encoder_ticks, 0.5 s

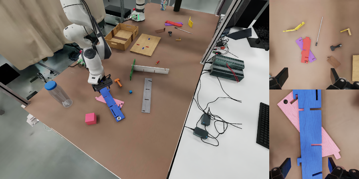R joints -15 4 -20 -148 5 153 -10, 361 -785 85, 0 0 -100, -49 -87 0, 80. L joints 8 5 -9 -80 3 83 -2, 565 533 501, -3 4 -100, 2 -100 -4, 89. Camera 852 -1152 858, -30 50 -81, 88 48 -2
1875,2099,1816,360,2100,3785,1939,80,2134,2110,1942,1141,2079,2995,2021,89

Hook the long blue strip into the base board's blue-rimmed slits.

1854,2212,1857,375,2203,3873,1863,80,2134,2110,1942,1141,2079,2995,2021,89
